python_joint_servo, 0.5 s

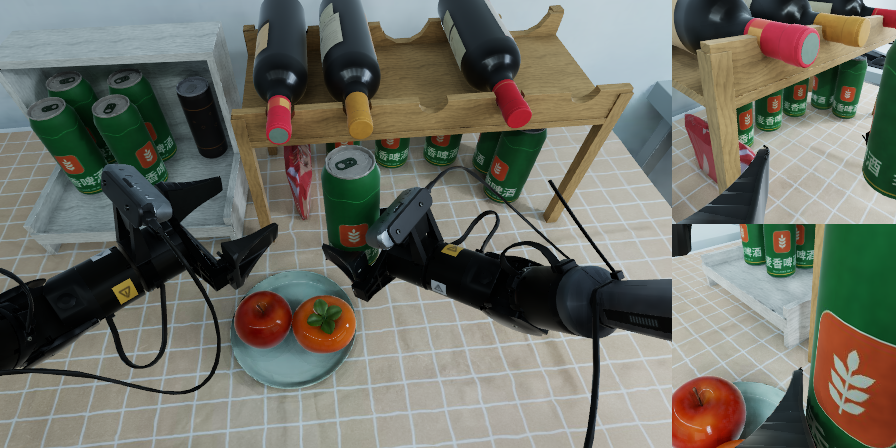R joints 19 92 -32 -39 -45 22, 342 -72 150, 65 70 -29, 73 -68 -1, 65. L joints -19 84 -37 48 -44 -37, 337 55 225, 62 -77 -15, -78 -63 3, 99. Camera 13 -37 595, 62 -4 -79, -10 -99 -3
right.servo_j([0.339, 1.610, -0.567, -0.687, -0.784, 0.376])
right.gripper.move(0.065)
left.servo_j([-0.323, 1.469, -0.653, 0.835, -0.775, -0.653])
left.gripper.move(0.099)

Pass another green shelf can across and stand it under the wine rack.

right.servo_j([0.322, 1.697, -0.477, -0.340, -0.996, 0.133])
right.gripper.move(0.050)
left.servo_j([-0.216, 1.491, -0.626, 0.679, -0.785, -0.524])
left.gripper.move(0.098)
